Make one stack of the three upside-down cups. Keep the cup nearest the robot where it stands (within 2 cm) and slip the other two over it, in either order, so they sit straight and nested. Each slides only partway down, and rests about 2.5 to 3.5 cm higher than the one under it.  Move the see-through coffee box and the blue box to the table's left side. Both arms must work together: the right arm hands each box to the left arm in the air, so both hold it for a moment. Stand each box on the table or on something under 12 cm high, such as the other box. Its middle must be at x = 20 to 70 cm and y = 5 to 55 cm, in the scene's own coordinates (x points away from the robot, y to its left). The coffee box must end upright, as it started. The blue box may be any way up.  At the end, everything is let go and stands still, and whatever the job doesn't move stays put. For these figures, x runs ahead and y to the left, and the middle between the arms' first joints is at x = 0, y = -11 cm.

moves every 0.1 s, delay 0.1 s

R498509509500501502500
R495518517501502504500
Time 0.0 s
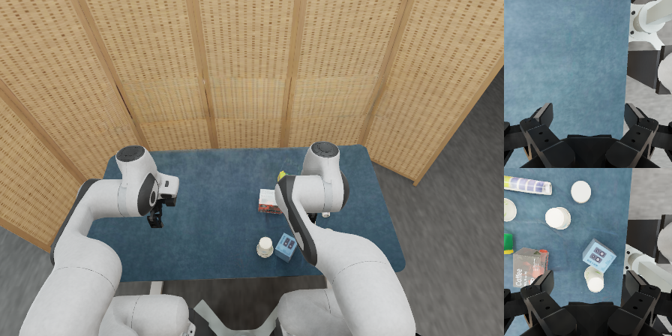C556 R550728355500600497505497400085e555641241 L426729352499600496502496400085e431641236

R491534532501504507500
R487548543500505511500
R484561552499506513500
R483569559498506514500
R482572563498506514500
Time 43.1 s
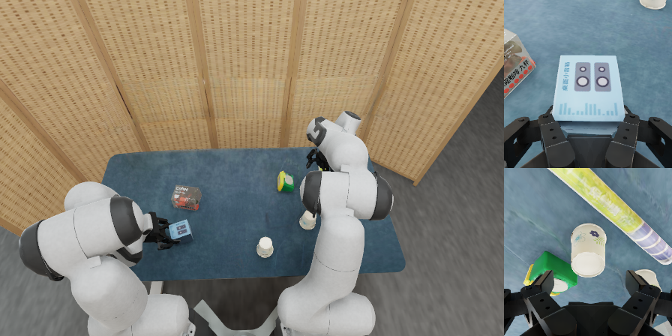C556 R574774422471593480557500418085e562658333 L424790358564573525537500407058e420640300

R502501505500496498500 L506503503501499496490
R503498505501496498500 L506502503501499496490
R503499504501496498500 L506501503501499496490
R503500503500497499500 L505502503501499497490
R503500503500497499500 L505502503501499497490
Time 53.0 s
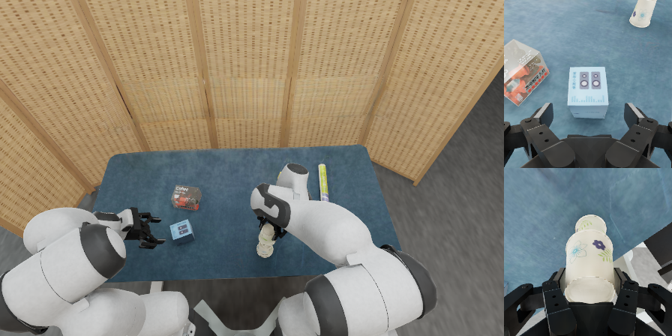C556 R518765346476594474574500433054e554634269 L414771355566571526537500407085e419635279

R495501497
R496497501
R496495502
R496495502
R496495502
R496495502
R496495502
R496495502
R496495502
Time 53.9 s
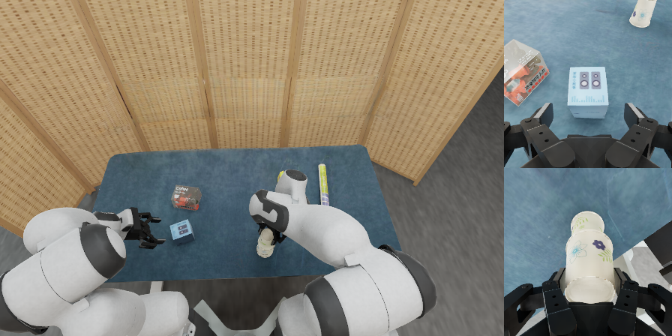C556 R518766345476594474573500432054e554634269 L414771355566571526537500407085e419635279

R496496501
R497496501
R499498500
hold
hold
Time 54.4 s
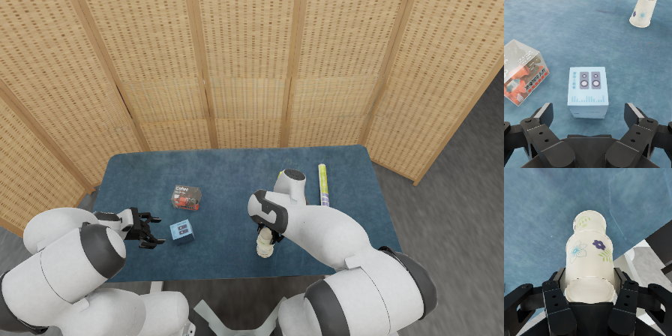C556 R517765345476594475573500432054e554634269 L414771355566571526537500407085e419635279

hold
R500505499
R500511498
R500521498
R500529498
R500528498
R501530499
R501528500
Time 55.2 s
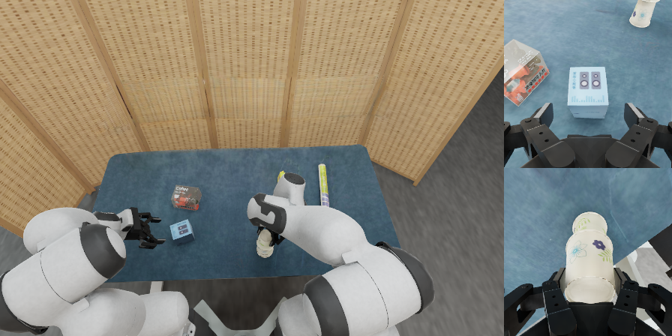C556 R517769345476594477571501430054e553634271 L414771355566571526537500407085e419635279

R501526501
R501524500
R500521500
R500519500
R500518500
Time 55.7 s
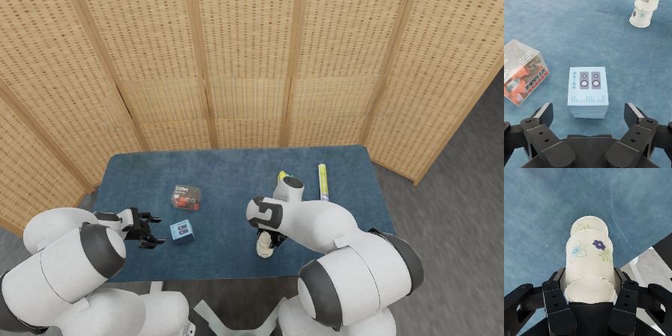C556 R517775345476594476571500430054e552634277 L414771355566571526537500407085e419635279

R500518500
R501518500
R501516500
R501513500
R501511500
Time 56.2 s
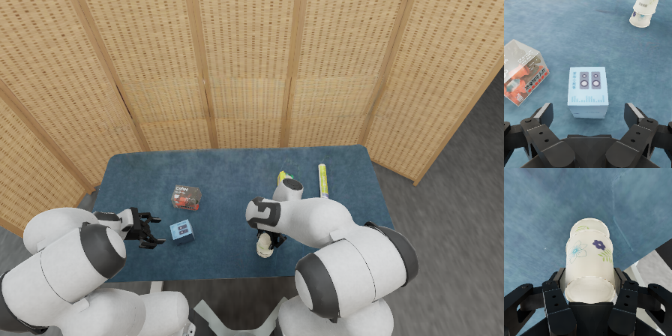C556 R517778345476594476571500430054e551634281 L414771355566571526537500407085e419635279

R500509500
R500509500
R500509500
R500509501
R501509501
R501509501
R501509500
R501509500
R501509500
R501509500
R501509500
R501508500
R500507501
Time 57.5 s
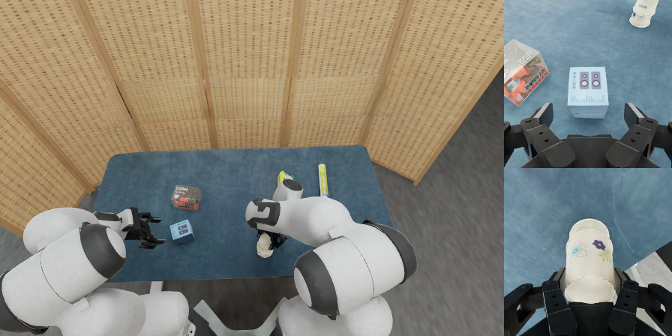C556 R517779344476594476572500431054e550634282 L414771355566571526537500407085e419635279

R500504502
R499501502
R499499503
R498498503
R498498503
R498498503
R498498503
R498498503
R499498502
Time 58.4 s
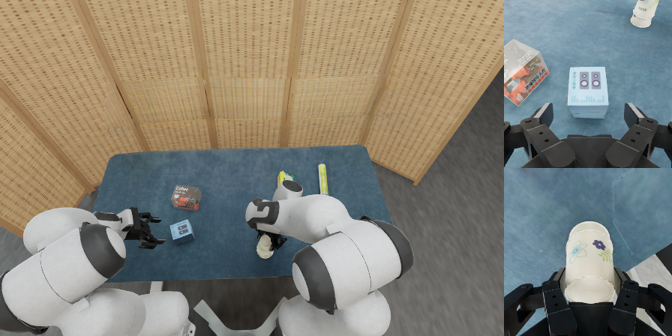C556 R517781344476594475573500432054e550634284 L414771355566571526537500407085e419635279

R499499501
hold
hold
hold
R500500499500500500531
R500500499500500500531
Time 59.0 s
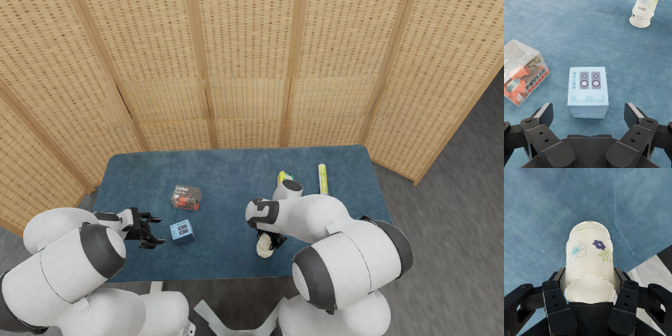C556 R517781345476594475573500432054e550634284 L414771355566571526537500407085e419635279

R500500499500500500531
R500500499500500500525
R500500500500500500513
hold
hold
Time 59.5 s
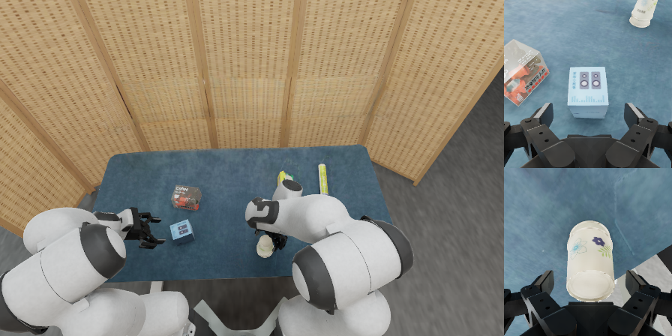C556 R517781345476594475573500432085e550634283 L414771355566571526537500407085e419635279

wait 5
R503489502
R506478505
R516463513
R528449519
R550455529
R567467536
R577482538500501497500
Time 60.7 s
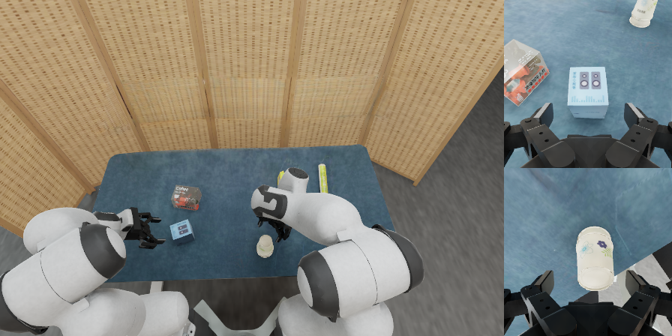C556 R524769354474594476573503432085e553634281 L415771355566571526537500407085e419635279

R580494539498500497500
R580501540497499497500
R579506542496498497500
R577508542496498497500
R576508542496498497500
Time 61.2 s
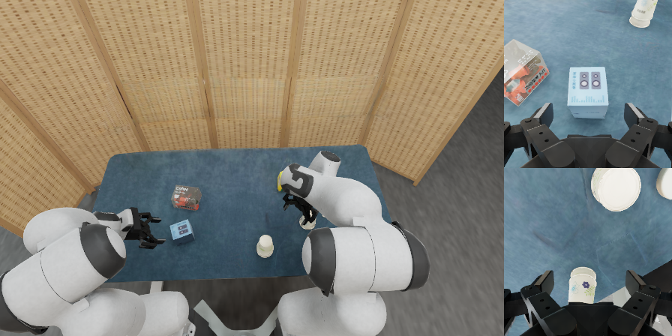C556 R551767371474594479572505431085e556635289 L415771355566571526537500407085e419635279

R567512535496498497500
R558515528495498497500
R538518513495498497500
R522519502496498497500
R512512495496498497500
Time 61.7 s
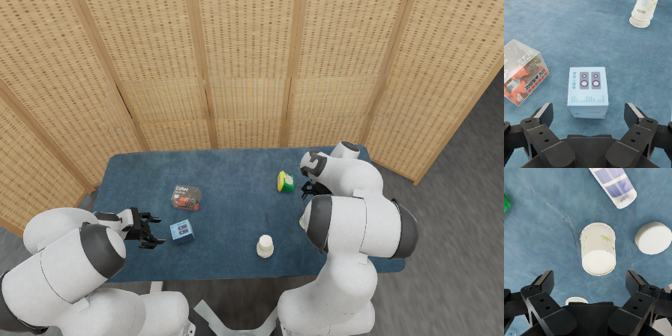C556 R568774382474594477572503431085e559639304 L415771355566571526537500407085e419635279

R509504495498498497500
R509498497499498497500
R509495499500499497500
R509495498500499497500
R509495498500499497500
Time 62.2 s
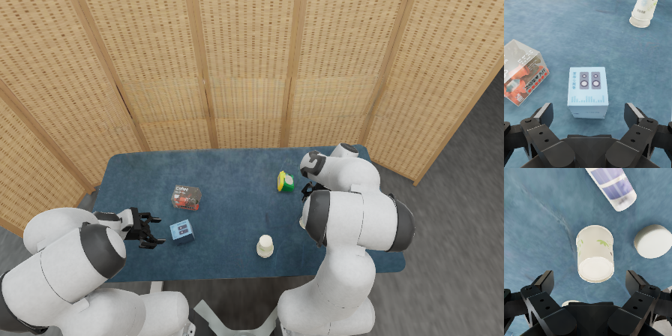C556 R568776381474593475572502431085e559641307 L415771355566571526537500407085e419635279

R509496497500499497500
R509496497500499497500
R509496497500499497500
R509496497500499497500
R509496497500499497500
R508495497
R507495497
R505495498
R504495498
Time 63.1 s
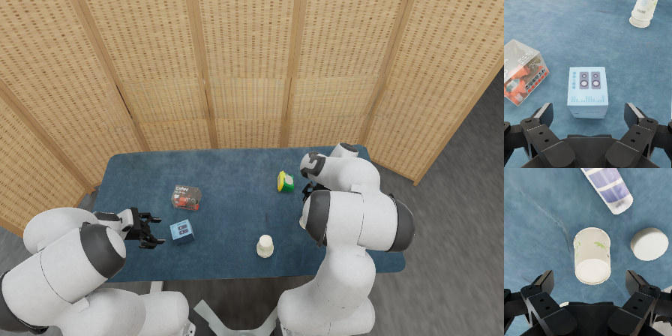C556 R569776381476594475574501432085e559641307 L415771355566571526537500407085e419635279

R503495498
R503495498
R503495498
R502496498
R501497497
R500498497
R499500496
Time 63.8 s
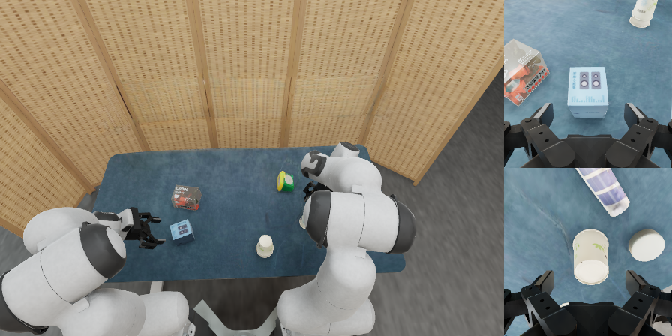C556 R570775381477594476573501432085e559640307 L415771355566571526537500407085e419635279

R499500496
R499500496
R499500496
R499500496
R499500496
R498500496
R498500496
R498500497
R499500498
